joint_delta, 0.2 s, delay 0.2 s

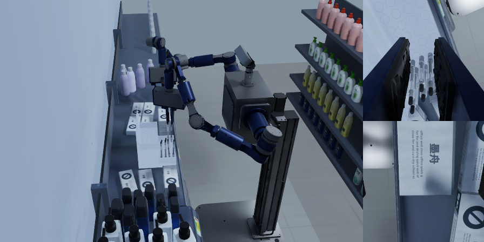R joints -14 73 65 -84 72 134 -37, 410 -211 178, 0 26 -97, 100 0 0, 80. L joints -19 119 -60 -43 -61 135 44, 396 79 214, -1 0 -100, -92 39 1, 15. Camera 490 1562 1227, -8 -82 -56, -99 10 0

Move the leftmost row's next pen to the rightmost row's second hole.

R500500500500500500500499 L541452462378484583148501
